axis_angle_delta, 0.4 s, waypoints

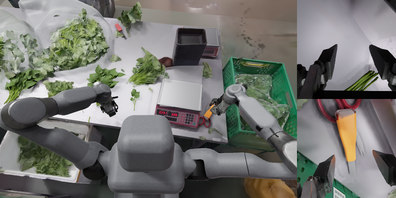R 377 -431 105, 20 -3 -98, 61 78 10, 59. L 358 249 79, 12 4 -99, -51 86 -3, 50. Camera -86 -6 1095, 47 1 -88, 2 -100 0

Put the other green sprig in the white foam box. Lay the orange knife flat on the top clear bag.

right position: 0.0 0.0 0.1; rotation: -0.99 -0.07 -0.13 0.2; gripper: 5.8
left position: 7.1 -14.0 -0.2; rotation: 0.08 -0.09 -0.99 28.2; gripper: 5.0
